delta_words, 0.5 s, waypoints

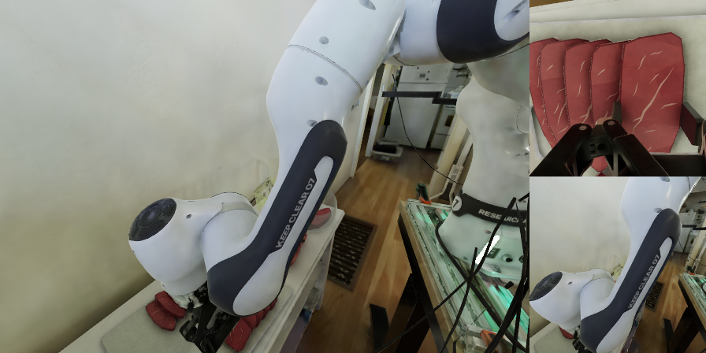R -87 495 307, 17 96 22, -61 28 -75, 56. Camera 523, 0 41 91, 100 -1 0

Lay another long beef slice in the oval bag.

R right 29 up 132 away 43 tipnear 7 tipleft 6 close 14
